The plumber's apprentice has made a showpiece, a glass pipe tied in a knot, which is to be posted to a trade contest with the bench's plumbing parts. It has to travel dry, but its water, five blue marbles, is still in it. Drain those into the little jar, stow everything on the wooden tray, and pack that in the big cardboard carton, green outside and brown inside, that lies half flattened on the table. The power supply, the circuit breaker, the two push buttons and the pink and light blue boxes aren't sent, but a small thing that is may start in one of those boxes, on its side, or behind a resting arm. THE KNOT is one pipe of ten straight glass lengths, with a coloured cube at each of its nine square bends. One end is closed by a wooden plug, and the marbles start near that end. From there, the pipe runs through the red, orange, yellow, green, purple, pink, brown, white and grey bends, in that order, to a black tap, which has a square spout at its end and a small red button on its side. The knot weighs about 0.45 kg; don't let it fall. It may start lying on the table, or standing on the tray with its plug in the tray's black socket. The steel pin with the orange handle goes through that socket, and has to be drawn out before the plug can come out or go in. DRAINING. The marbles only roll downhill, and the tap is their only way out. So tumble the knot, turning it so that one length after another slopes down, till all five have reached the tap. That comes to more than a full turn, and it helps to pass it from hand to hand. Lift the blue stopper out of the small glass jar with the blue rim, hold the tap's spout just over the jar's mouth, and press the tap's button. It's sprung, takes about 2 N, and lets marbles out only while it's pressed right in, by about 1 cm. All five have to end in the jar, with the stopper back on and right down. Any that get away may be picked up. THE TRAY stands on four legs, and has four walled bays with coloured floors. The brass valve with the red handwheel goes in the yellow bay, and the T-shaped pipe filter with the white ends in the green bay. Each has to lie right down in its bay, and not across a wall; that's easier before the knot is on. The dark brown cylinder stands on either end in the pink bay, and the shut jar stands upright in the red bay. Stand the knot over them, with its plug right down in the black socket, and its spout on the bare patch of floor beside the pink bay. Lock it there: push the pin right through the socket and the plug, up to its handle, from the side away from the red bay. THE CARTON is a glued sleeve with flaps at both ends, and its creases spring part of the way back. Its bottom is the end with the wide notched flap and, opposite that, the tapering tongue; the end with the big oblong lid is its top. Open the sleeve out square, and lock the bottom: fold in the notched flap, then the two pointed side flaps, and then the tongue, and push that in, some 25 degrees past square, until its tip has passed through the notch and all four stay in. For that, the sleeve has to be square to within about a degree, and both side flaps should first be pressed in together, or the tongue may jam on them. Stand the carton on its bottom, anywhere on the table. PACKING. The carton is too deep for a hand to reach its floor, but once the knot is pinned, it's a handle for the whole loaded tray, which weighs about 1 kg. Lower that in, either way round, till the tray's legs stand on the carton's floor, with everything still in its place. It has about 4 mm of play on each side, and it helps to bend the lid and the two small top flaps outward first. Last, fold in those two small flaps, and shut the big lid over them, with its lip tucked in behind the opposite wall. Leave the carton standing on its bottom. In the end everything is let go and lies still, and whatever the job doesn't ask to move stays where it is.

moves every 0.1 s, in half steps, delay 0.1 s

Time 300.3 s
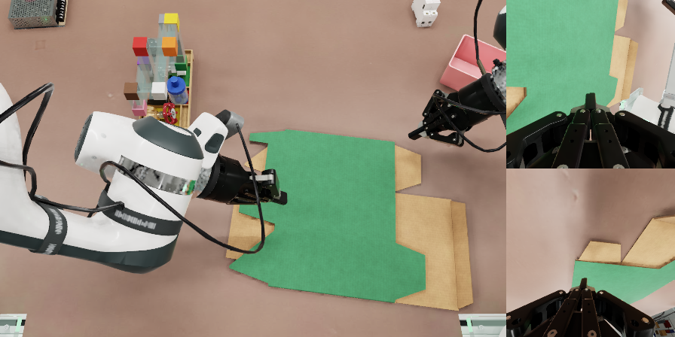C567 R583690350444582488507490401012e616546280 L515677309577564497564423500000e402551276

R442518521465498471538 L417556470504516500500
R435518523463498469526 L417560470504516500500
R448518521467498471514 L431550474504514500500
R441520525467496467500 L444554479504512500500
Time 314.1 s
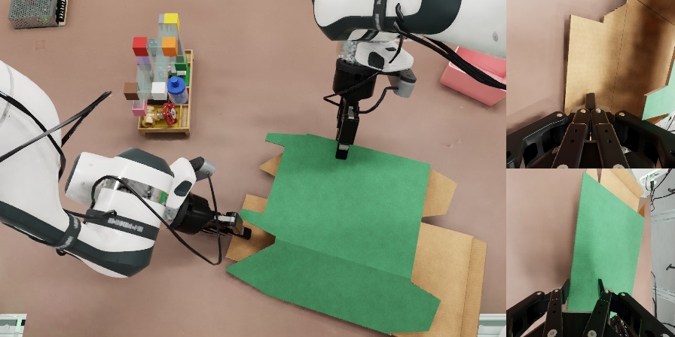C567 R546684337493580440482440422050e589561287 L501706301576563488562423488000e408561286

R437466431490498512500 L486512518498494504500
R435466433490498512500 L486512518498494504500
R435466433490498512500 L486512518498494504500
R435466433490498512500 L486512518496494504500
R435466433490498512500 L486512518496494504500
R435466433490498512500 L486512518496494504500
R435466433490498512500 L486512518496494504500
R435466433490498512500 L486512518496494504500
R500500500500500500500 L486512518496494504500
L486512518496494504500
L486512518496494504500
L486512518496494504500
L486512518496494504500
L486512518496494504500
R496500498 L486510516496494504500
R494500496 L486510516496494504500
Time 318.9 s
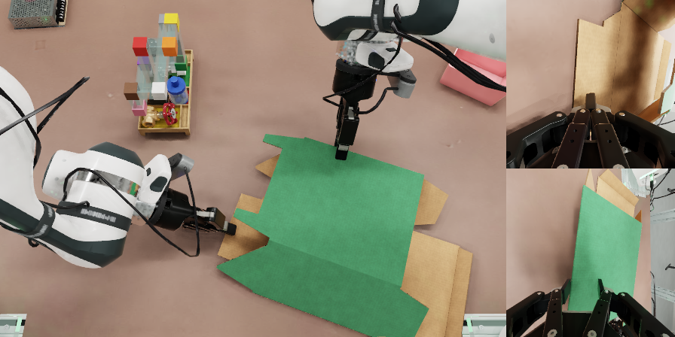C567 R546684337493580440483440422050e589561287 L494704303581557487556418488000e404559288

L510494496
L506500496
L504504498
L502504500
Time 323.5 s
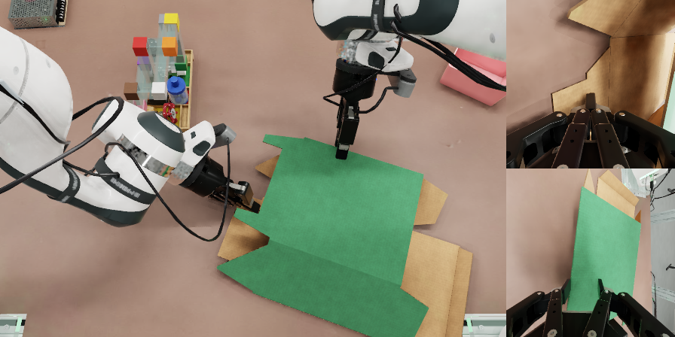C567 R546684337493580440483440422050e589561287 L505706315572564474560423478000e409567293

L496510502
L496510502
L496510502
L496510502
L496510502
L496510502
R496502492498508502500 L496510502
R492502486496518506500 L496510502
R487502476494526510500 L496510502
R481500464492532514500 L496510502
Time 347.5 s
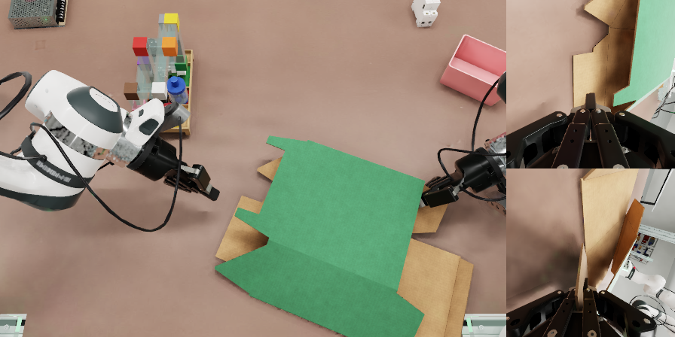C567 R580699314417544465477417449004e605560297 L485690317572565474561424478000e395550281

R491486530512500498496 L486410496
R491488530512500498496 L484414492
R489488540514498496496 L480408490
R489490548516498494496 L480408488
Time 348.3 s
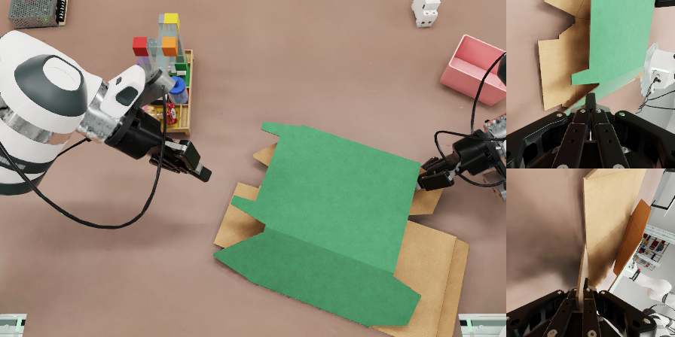C567 R578696324420552470476426437004e607556292 L483666318573564475560423477000e386541265

R493496562522494490496 L510440490496494502500
R495496566526492491496 L524452489494490502500
R496496572532490489496 L550468489494484502500
R498494574536486489496 L570480494494478502500
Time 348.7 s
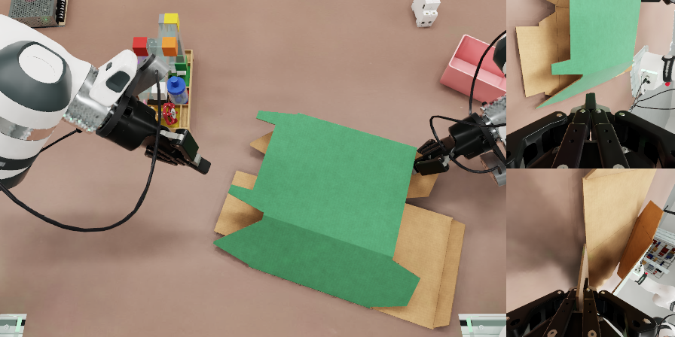C567 R577694333423558474474434429004e607554290 L484657317574564478561423479000e383539258

R503494568538484489496 L588488496496474500500
R507496560540482489496 L600490498496474498500
R511498552540480489496 L608492502494472496500
R515498546540480491496 L612496508492472496500
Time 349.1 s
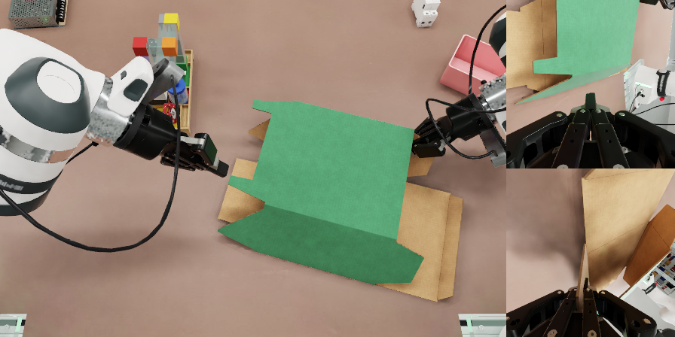C567 R577693342428567480476449417004e608551286 L494655315576564488562423485000e385539257

R521500538540478491496 L614502512492472496500
R525500533540478493496 L618508515492472496500
R531500525540476493496 L618514515492474496500
R536502515538476493496 L618518515492476496500
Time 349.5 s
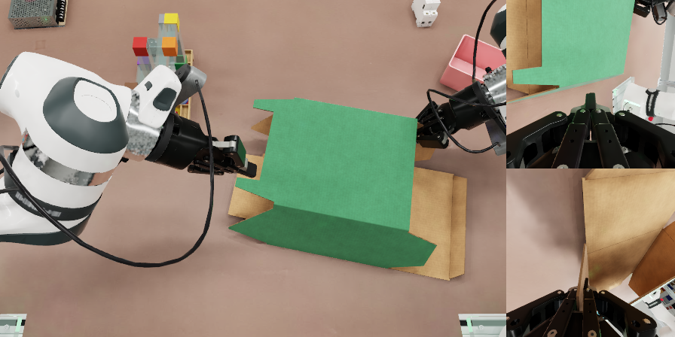C567 R580691348432572488481466408004e610549284 L506654314578563497563422494000e389540259

R540502507538476495496 L614532516494480498500
R544502499538476495496 L608544518494484498500
R546502493538476497496 L598556520496490498500
R542502491534478497496 L586560522496494498500
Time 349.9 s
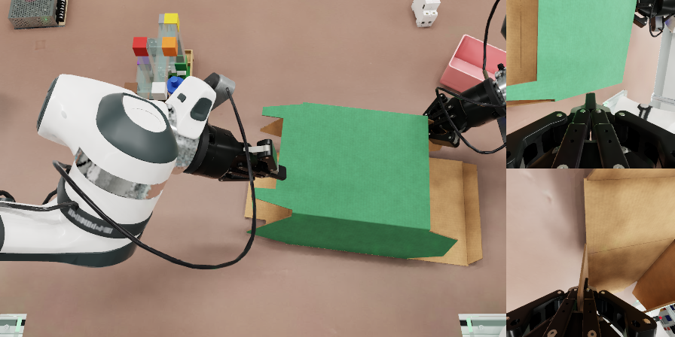C567 R587691350435576494489483402004e612547282 L518656313578562503562422500000e396544264

R536502491530480499496 L574558524
R532502491528482499496 L562550523
R530504493524484499496 L554542521
R528504493522486500496 L548534519
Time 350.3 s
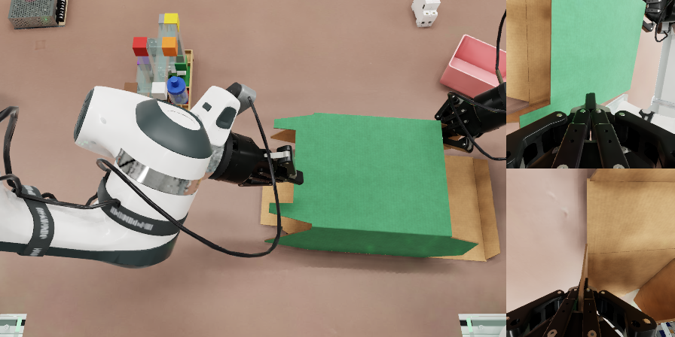C567 R592691349436577498496495400004e615545279 L524662314578562502562422501000e402548270

R526504495520488500496 L542530517
R520504498516490500496 L536526517
R518502500516490500496 L530522517
R518502500516490500496 L528520517
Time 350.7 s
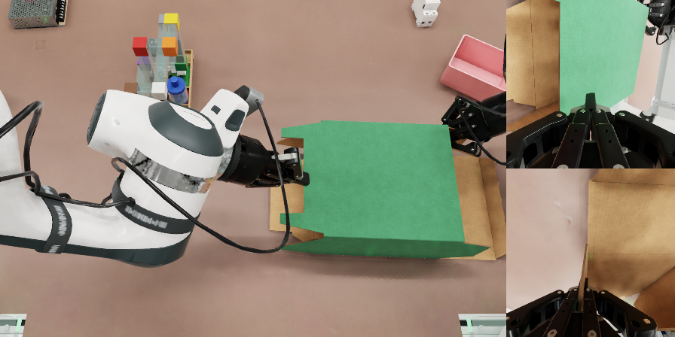C567 R595691348437577500500500400004e617545278 L526663314578562502562422501000e404550272

R522502500518490502496 L526518517
R520502500516492502496 L524518515
R516500502514494502496 L524520515
R510500504510496502496 L522518512
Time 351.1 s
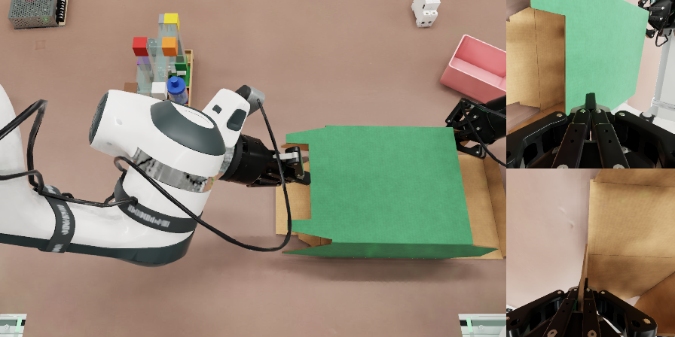C567 R597692347437577501503504400004e618544278 L527664315578562503562422502000e405551272

R504498506510496502496 L518514510
R502500506508496502496 L512508508
R502500506508496502496 L506500504
R502500506508498502496 L500494502
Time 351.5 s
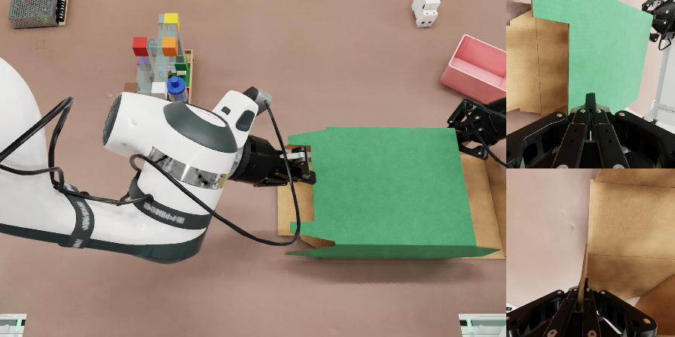C567 R598691347437577502504506400004e618544278 L530667317578562503562422502000e407553274

R500500506506500502496 L496492498
R498500504 L494492496
R496500504 L494494496
R496500504 L494494496
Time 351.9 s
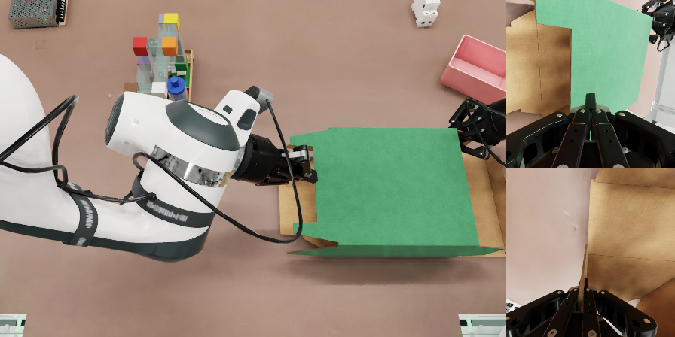C567 R598691347436577504504508400004e619544278 L530666317578562503562422503000e408553275

R496500502 L494494496
R496500504 L494494496
R498498502 L494494496
L494494496
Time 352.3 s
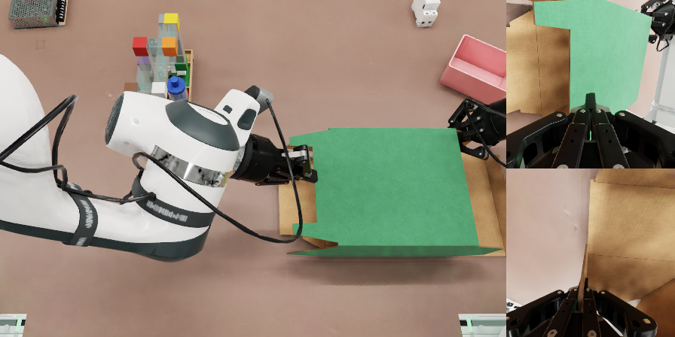C567 R598692347436577504504509400004e619544278 L530666317579562503562421502000e407553274

L494498494
L492500494
L494502494
L496502496
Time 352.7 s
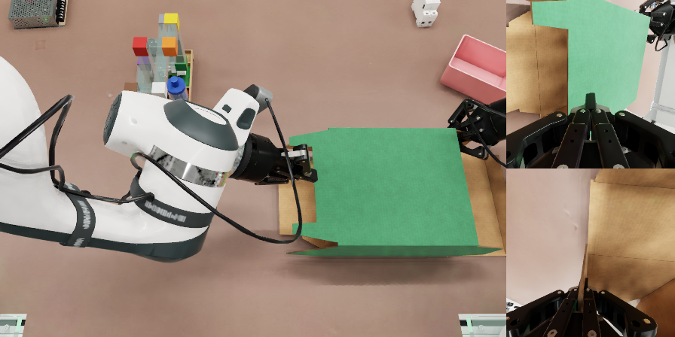C567 R598691347436577504504509400004e619544278 L529666317578562503562422502000e407553274

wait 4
L508512512502502500500
L515526524502504500500
L523544541506506500500
L533562557508508500500
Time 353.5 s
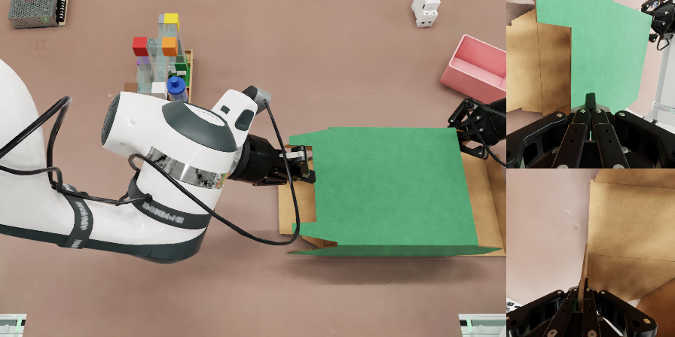C567 R598691348436577504504509400004e619544278 L529666317578562503562422501000e408553275

L537574555506508500500
L541582549504508500500
L541582535504506500500
L541576525504506500500
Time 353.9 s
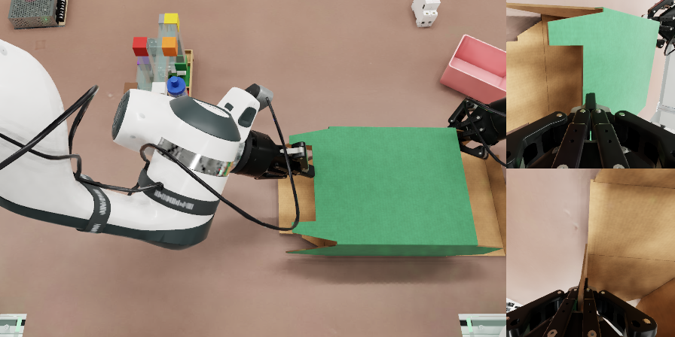C567 R598691348436577504504508400004e619544278 L530674322578562503562422498000e411557279

L546564519
L550550517
R496500498 L548540515
R494500498 L550532515
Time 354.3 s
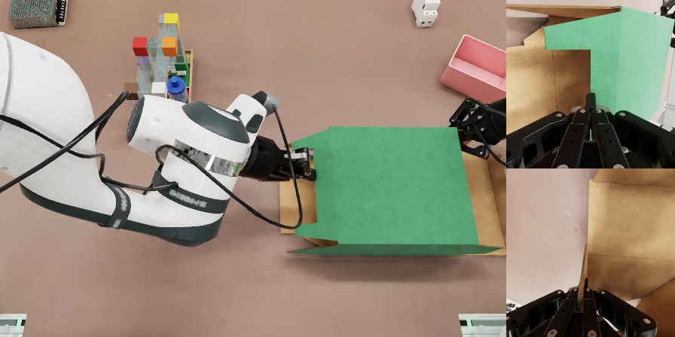C567 R599691348436577505503508400004e619544278 L532680323577563502563423497001e414562281

R492500498 L552526515
R492500498 L554522515
R492500498 L552518517
R492500496 L554516517
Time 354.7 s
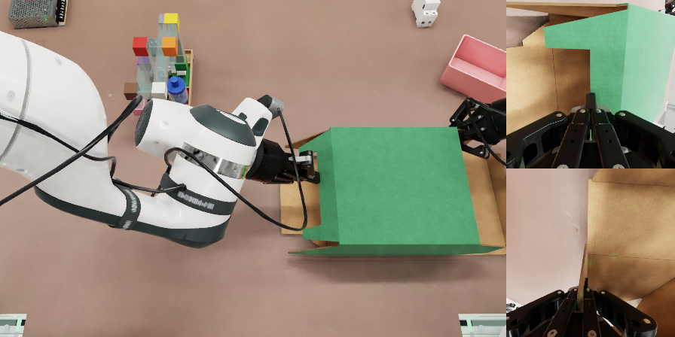C567 R598691348436577505503509400004e619544278 L535682322577563502563423497001e416564282

R494500496 L554514519
R494502496 L550514519
R494502496 L542518519
R496502496 L536520517
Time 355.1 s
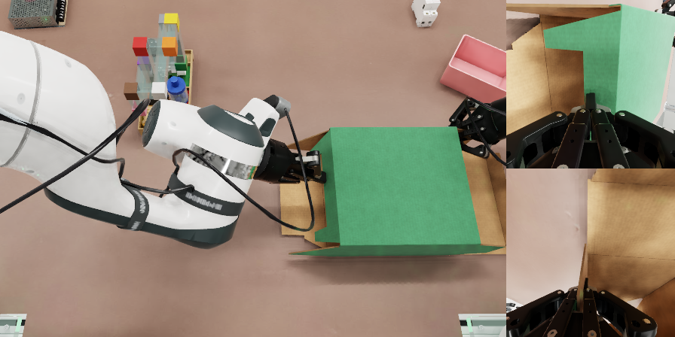C567 R598691348436577505503508400004e619544278 L537682323578563502563422496000e417565282

R496502496 L534518517
R496502496 L534518517
R496502496 L534518517
R496502496 L532516519
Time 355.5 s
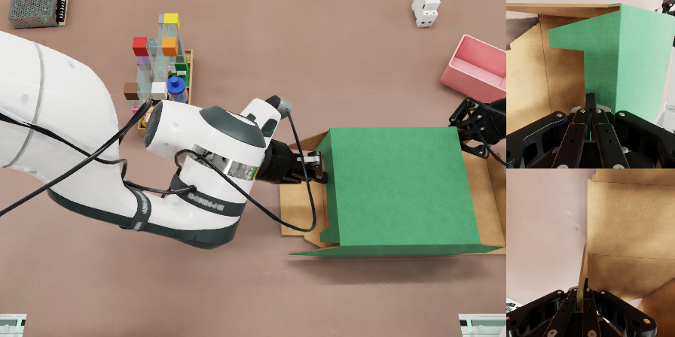C567 R598691348436577504503509400004e619544278 L538682323578563502563422496000e418566283

R496502496 L526512519
L520506516
L512498512
R504502500 L504488506
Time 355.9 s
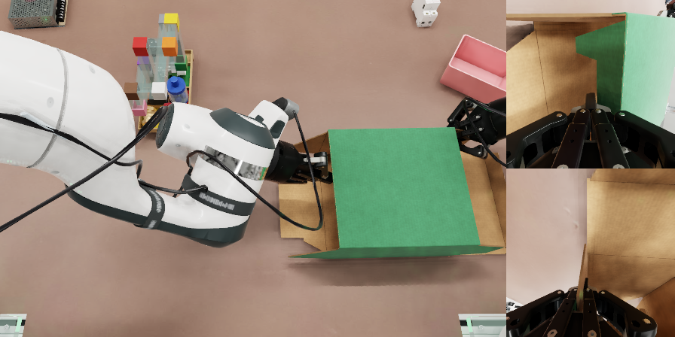C567 R597691347435576504504508400004e619544278 L542686325578563502563422496000e421570284

R508504500 L498484502
R508504502 L494484498
R508504502 L494484498
R508504502 L494484498
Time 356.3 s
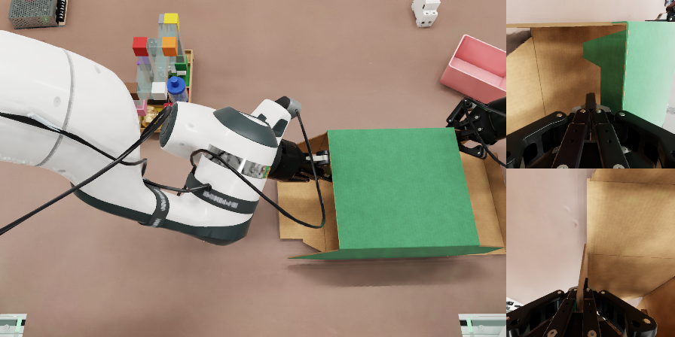C567 R597691347435576503504508400004e619544278 L542686325578562502562422496000e421571285

R508504502 L494484498
R508504502 L494486496
R508504502 L494490496
R508504500 L492496494
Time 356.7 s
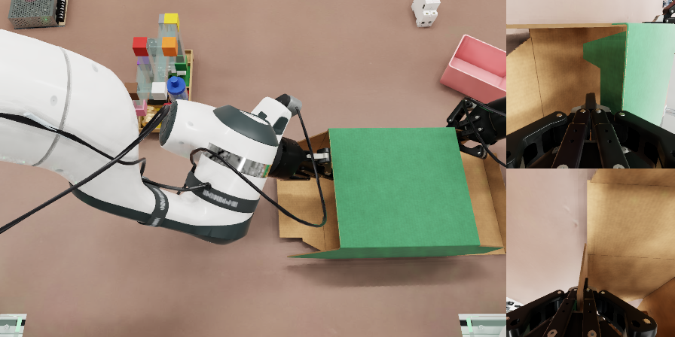C567 R597691348435576504504508400004e619544278 L542684326578562503562422496000e421570284

R508504500 L492500492
R508504500 L492504492
R508504500 L492506492
R508504500 L492508494
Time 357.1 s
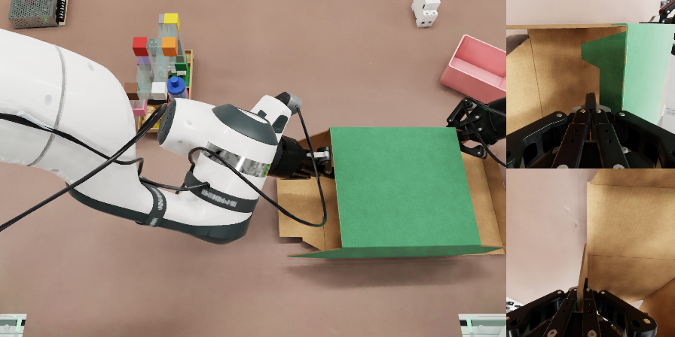C567 R597691348435576504504508400004e619544278 L542683326578562503562422496000e420569284

R508504500 L494508494
R506504500 L496508496
R504502500 L496506498
L498504498
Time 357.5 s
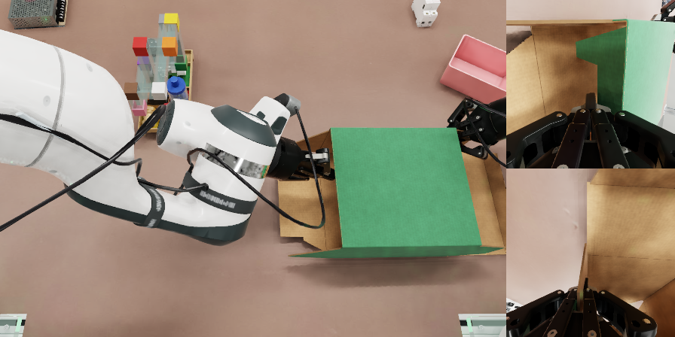C567 R598691347436577504504508400004e619544278 L542684325578562503562422496000e420569284

hold
hold
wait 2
L484504492
L466506479500496500500
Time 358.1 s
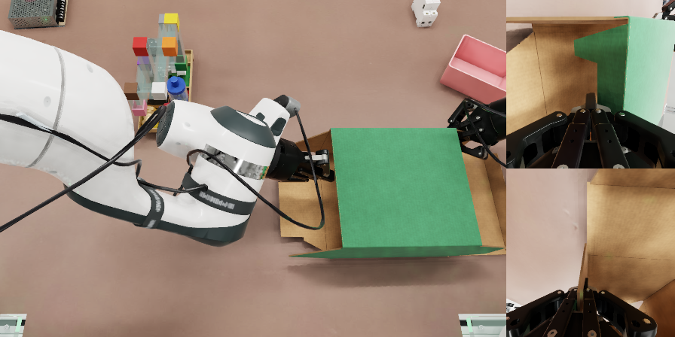C567 R598691347436577504504508400004e619544278 L541684324578562502562422496000e420568283

L445508463
L427506450502494500500
L441500459
L445498447
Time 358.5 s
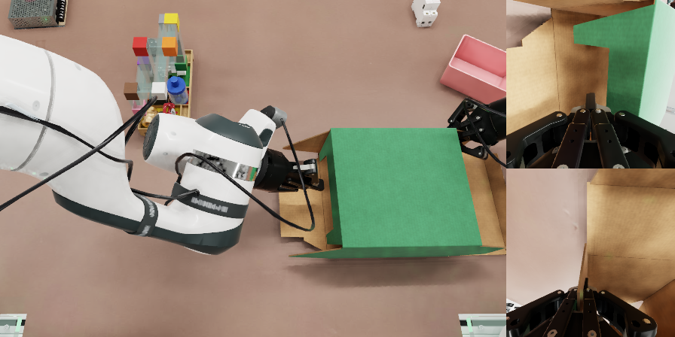C567 R598691347436577504504508400004e619544278 L534687319578562503562422500000e418565281

L453498435
L458502429506500500500
L464506415506500500500
L472506409506500500500
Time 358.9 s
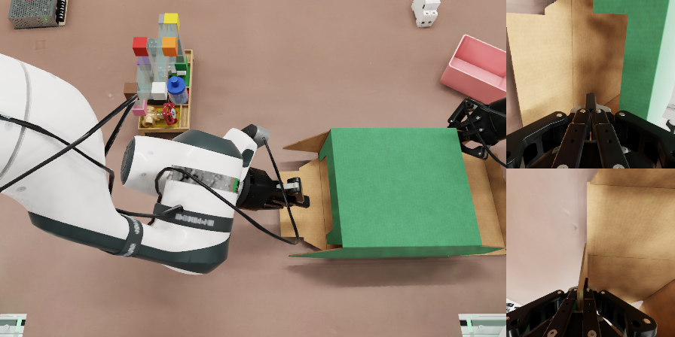C567 R598691347436577504504508400004e619544278 L528687309578562504562422501000e416560276

L478506408506500500500
L488504404506502500500
L494504404506502500500
L498504406508502500500
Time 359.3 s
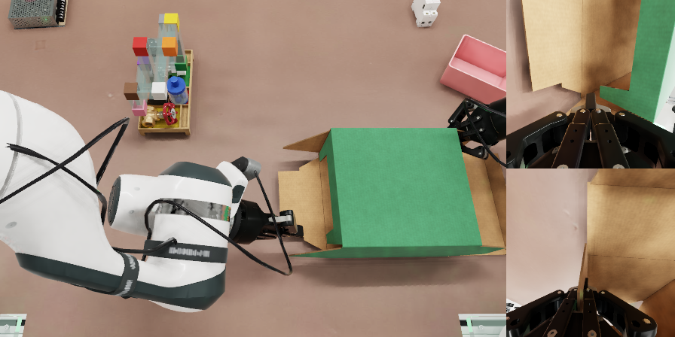C567 R598691347436577504504508400004e619544278 L525689294578562503562422501000e416557270

L502510410508500500500
L506514418508500500500e521496440
L505516434506500500500e521500444
L513524458506502500500
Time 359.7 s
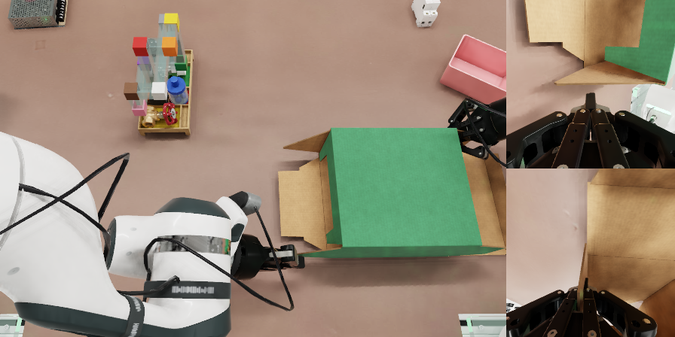C567 R598691347436577504504508400004e619544278 L526691281578562504562422500000e418557264

L516528478
L518530496
L520538506e534526483
L520542506e538530479
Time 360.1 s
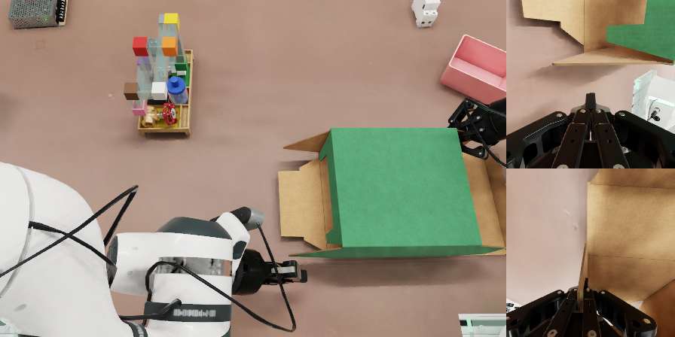C567 R598691347436577504504508400004e619544278 L527693279579561503561421499000e420557260

L524542501
L526540493
L530538495
L530538501e540534479
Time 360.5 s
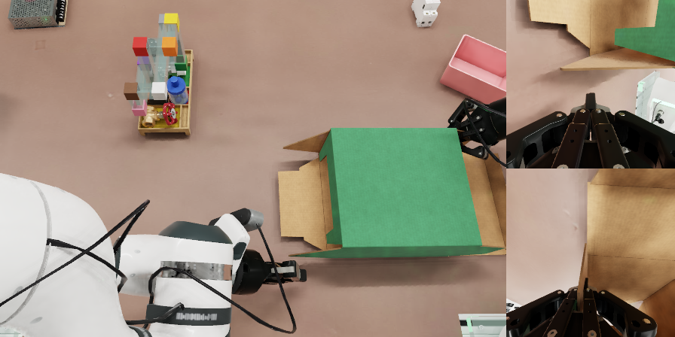C567 R598691347436577504504508400004e619544278 L527696278579561504561421498000e423559258

L528534503e537532475
L524530501
L522526494
L522522496
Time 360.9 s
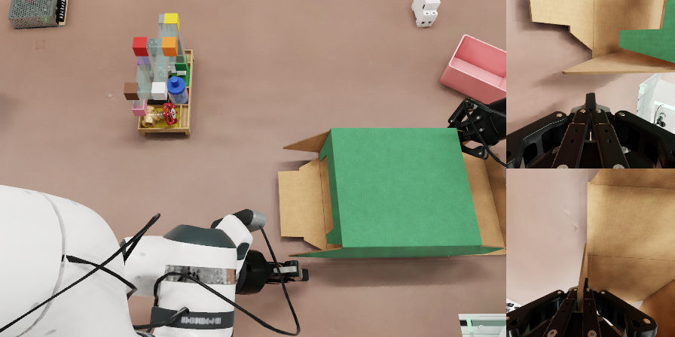C567 R598691347436577504504508400004e619544278 L528697279579561504561421499000e425560256

L520520500
L518520502
L516520500
L510518498
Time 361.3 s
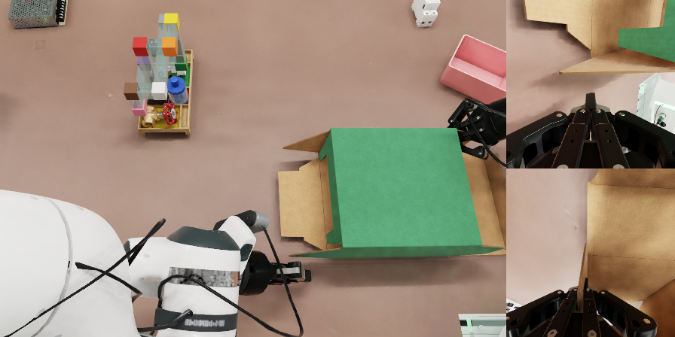C567 R598691347436577504504508400004e619544278 L530698279579561504561421499000e426561255

L506512498
L500504500
L498498502
L496494504
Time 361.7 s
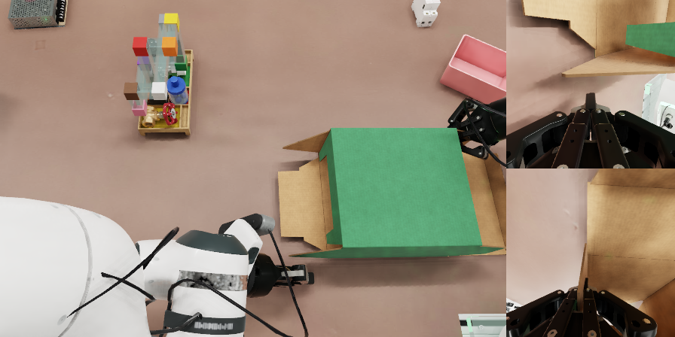C567 R598691347436577504504508400004e619544278 L531701278578562504562422498000e428563255

L496492502
L496492502
L496492500
L496492500
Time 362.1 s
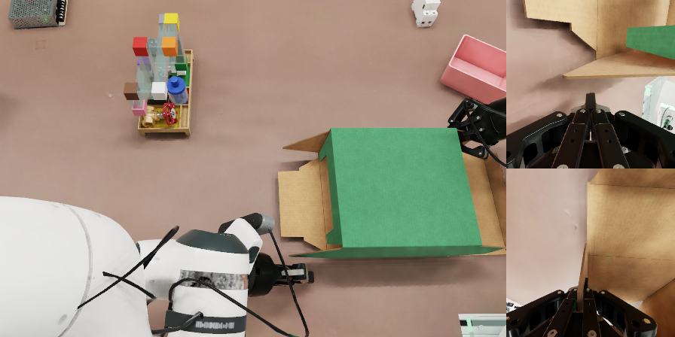C567 R598691347436577504504508400004e619544278 L531701279578562505562422499000e428563255

L496492500
L496492500
L496494500
L496494500
L496496498
L494498498
L494500498
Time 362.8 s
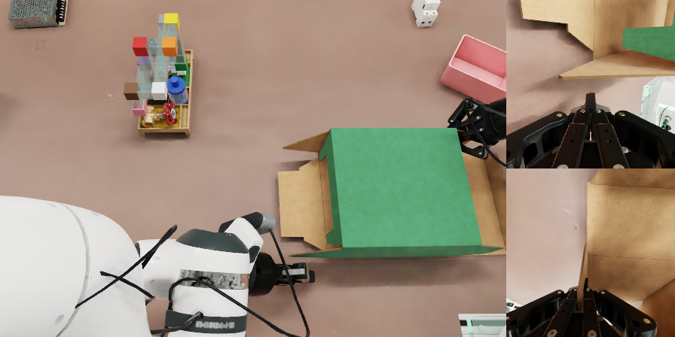C567 R598691347436577504504508400004e619544278 L531700279578562505562422499000e428563255

L494500498
L496500498
hold
hold
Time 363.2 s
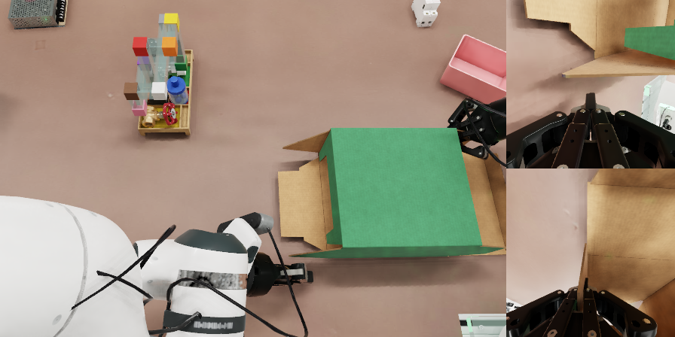C567 R598691347436577504504508400004e619544278 L531700279578562505563422499000e427563255

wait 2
L502500514
L501500528
L501500548
L503498562
L511498568e508512516
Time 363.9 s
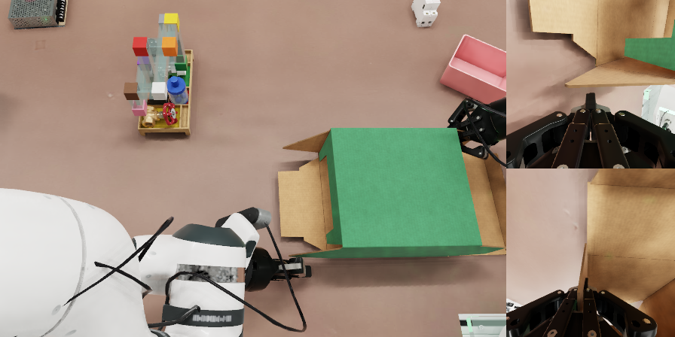C567 R598691347436577504504508400004e619544278 L529700284578562506563422498000e427563257

L521498568e514518514
L535500563
L545504557
L557512551
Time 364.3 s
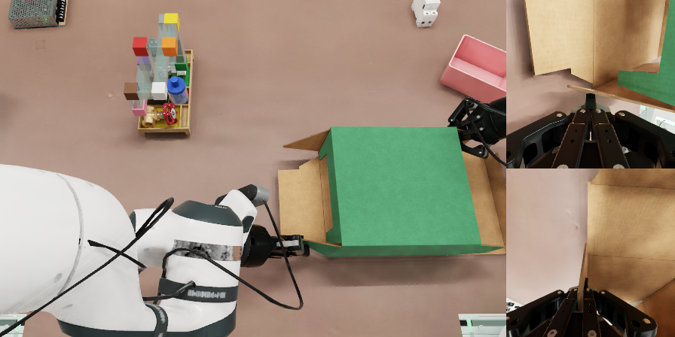C567 R598691348436577504504508400004e619544278 L530697293579561506561421497000e427563259

L561522547
L563528539
L565532529498500506500
L562532521498500506500
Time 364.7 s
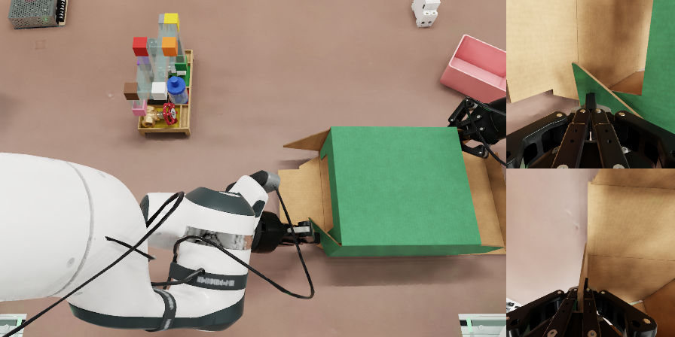C567 R598691348436577504504508400004e619544278 L536696297579561506561421497000e428565260

L560530515
R496500498 L528520517
R496500498 L496512520
R496498498 L463500531
